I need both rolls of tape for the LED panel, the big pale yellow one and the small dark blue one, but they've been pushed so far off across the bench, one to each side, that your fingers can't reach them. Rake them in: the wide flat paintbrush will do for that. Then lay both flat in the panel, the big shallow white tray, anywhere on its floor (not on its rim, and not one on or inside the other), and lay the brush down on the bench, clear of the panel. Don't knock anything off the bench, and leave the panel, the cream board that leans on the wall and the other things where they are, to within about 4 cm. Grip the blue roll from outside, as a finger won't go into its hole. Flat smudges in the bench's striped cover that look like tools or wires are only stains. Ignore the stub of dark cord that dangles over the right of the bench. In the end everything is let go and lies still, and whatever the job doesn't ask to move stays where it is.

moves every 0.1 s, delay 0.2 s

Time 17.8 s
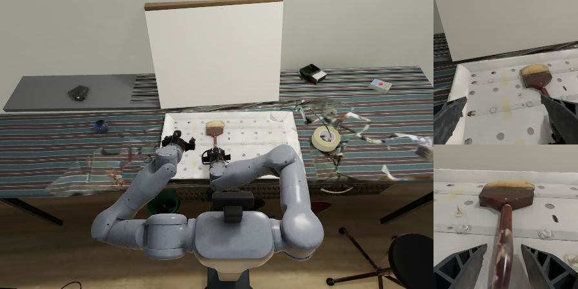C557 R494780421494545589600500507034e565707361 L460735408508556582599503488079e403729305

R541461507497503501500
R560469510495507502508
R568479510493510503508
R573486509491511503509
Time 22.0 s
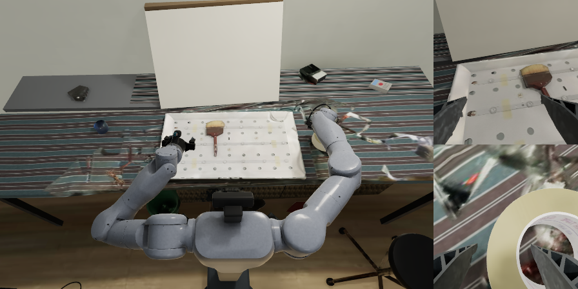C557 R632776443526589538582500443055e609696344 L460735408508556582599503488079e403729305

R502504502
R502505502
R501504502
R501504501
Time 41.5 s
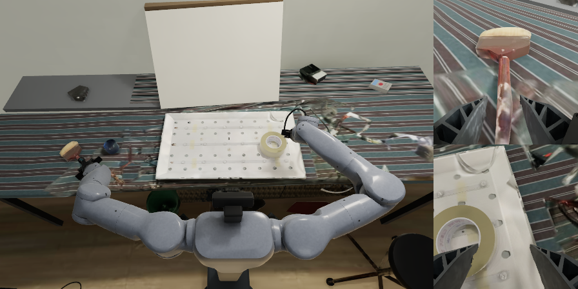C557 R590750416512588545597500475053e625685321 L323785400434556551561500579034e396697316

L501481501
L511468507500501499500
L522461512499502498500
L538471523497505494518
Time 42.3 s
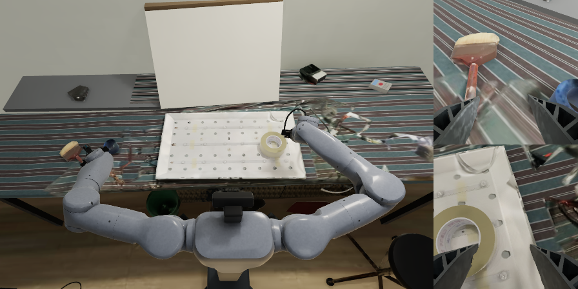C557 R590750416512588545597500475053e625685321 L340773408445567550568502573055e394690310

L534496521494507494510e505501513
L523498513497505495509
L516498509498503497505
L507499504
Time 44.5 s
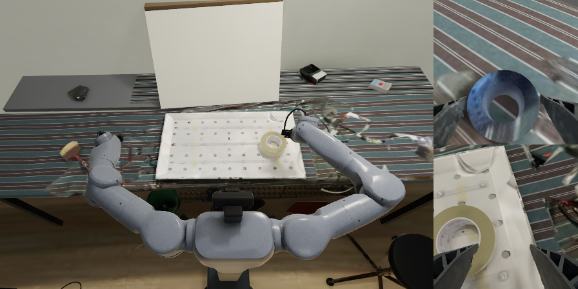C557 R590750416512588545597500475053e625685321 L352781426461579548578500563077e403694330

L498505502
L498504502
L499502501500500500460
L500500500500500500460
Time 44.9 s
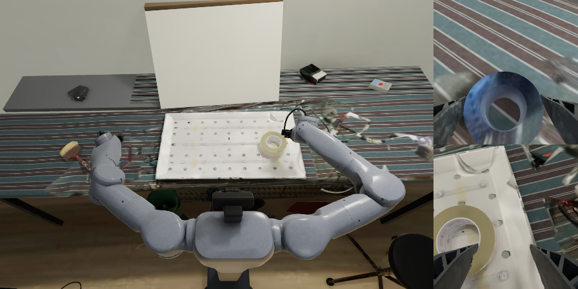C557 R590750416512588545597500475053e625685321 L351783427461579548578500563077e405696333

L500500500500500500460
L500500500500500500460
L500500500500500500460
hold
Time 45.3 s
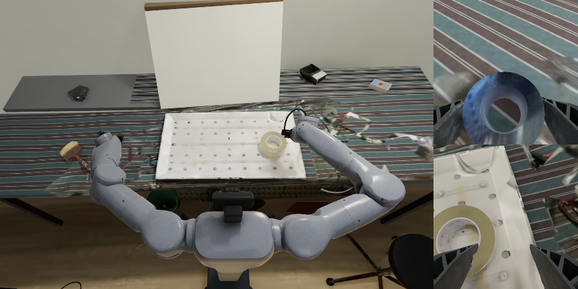C557 R590750416512588545597500475053e625685321 L351784427461579548578500563067e405696333

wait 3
L502488500
L505476500
L514458500
L522448498501502500490
L544461498502506499490
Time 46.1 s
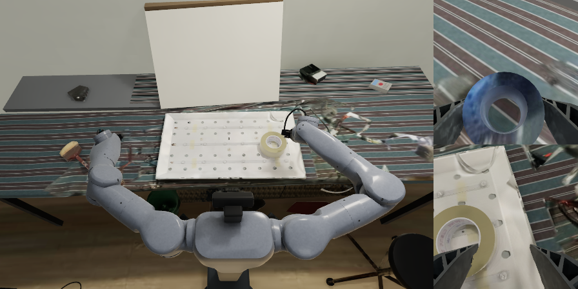C557 R590750416512588545597500475053e625685321 L353777427461579547577501563067e403693330

L560480495501508499490
L570494494500510499490
L569496494501510499490e492506485
L569498493501509499490e494508489
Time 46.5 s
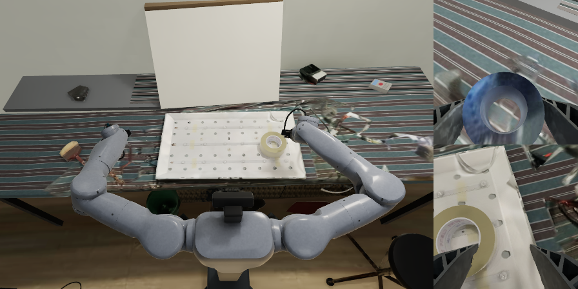C557 R590750416512588545597500475053e625685321 L372765425464579550582501557067e398686320

L569500492501509499490
L570501492500510499490
L569500492500510499490
L570499492500510500490
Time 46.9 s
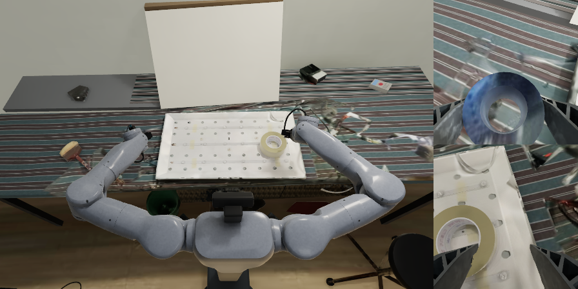C557 R590750416512588545597500475053e625685321 L400765423471579555589500546067e397687317

L570500492500510500490
L571500492500510500490e509505519
L570500491500510500490e512507521
L566508492500509499490
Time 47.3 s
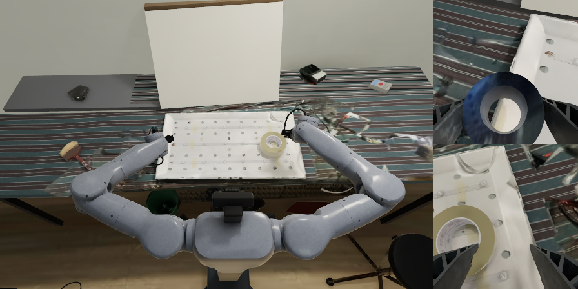C557 R590750416512588545597500475053e625685321 L428765420479579558594501534067e399686323

L560514492500508499490
L539524494499505500490
L520532496
L505528498
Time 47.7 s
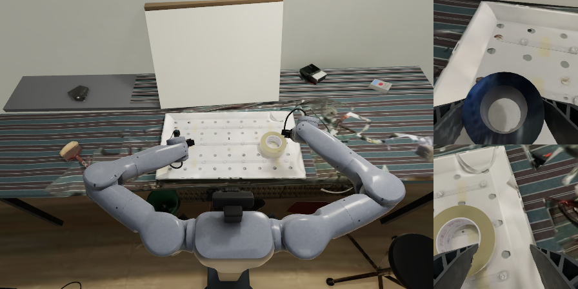C557 R590750416512588545597500475053e625685321 L452768418486579560597500524067e405689332

L502521498
L500510501501500500514e501509501
L500504500500500500512e499506499
L499500500500500500510
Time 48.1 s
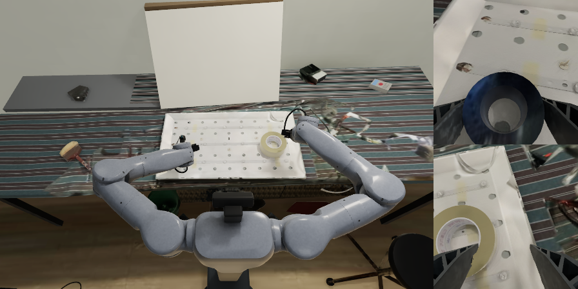C557 R590750416512588545597500475053e625685321 L456778418486579560597500522067e408692336

hold
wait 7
L501492493
L502484487
L502471481
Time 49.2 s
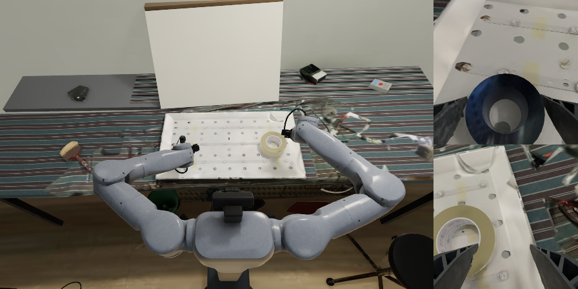C557 R590750416512588545597500475053e625685321 L455778417486579560598500522077e407693335

L500463476
L484459479
L469460482
L465465486
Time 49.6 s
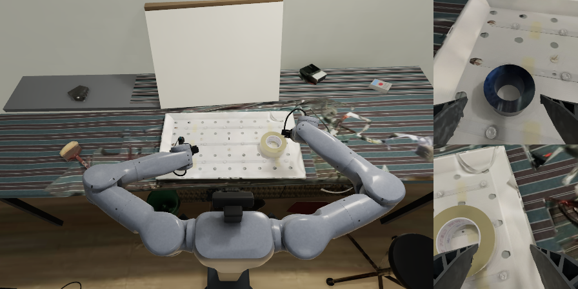C557 R590750416512588545597500475053e625685321 L455767408486579560598501522077e402690328

L469470489
L478479493
L485485496
L493492498
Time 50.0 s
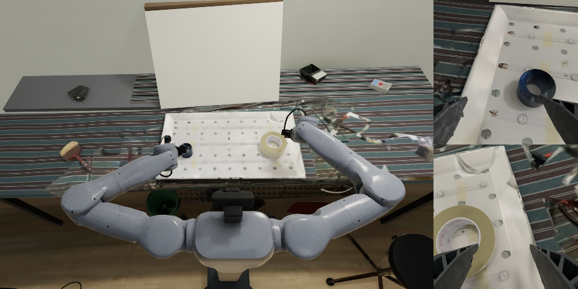C557 R590750416512588545597500475053e625685321 L443754402486579560598501521077e395688312

L498496500
hold
hold
hold
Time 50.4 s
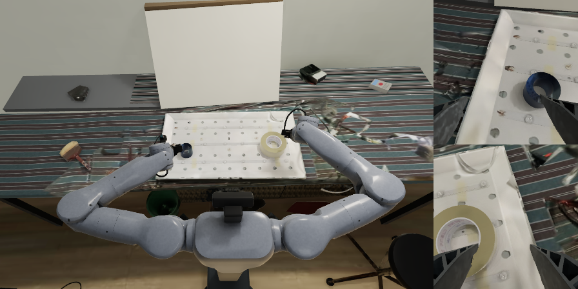C557 R590750416512588545597500475053e625685321 L440752401486579560598500522077e393689308

hold
hold
hold
hold
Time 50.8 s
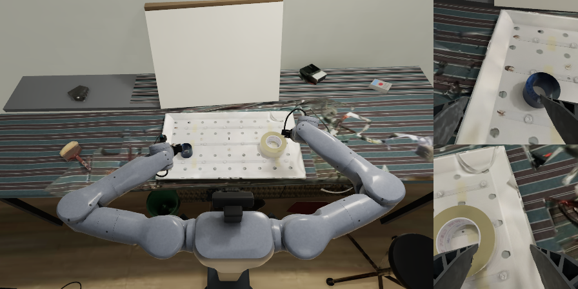C557 R590750416512588545597500475053e625685321 L440751401486579560598500522077e393689308

hold
hold
hold
hold
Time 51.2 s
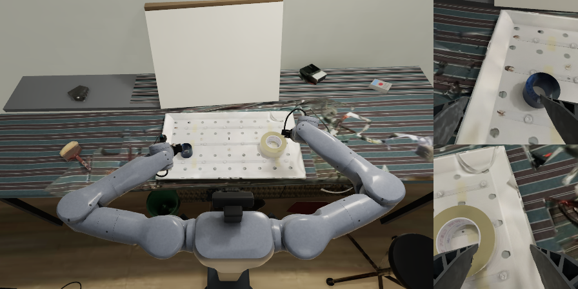C557 R590750416512588545597500475053e625685321 L440751401486579560598500522077e393689308

hold
hold
hold
hold
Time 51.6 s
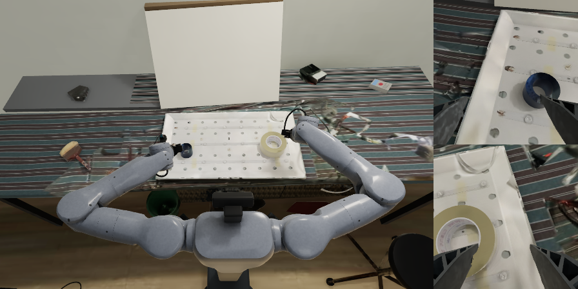C557 R590750416512588545597500475053e625685321 L440751401486579560598500522077e393689308

done
